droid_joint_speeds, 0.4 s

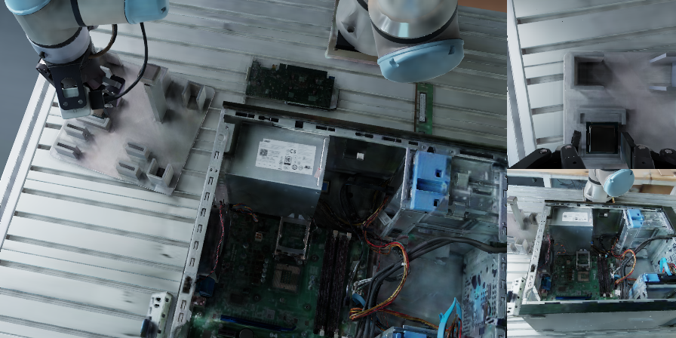R joints 15 -72 119 -136 -90 -66, 262 -444 38, 0 0 -100, 15 99 0, 47. Camera 667 -99 896, -37 -7 -93, -19 98 0

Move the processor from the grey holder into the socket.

[0.00, 0.02, 0.01, -0.03, 0.00, 0.00, 0.47]
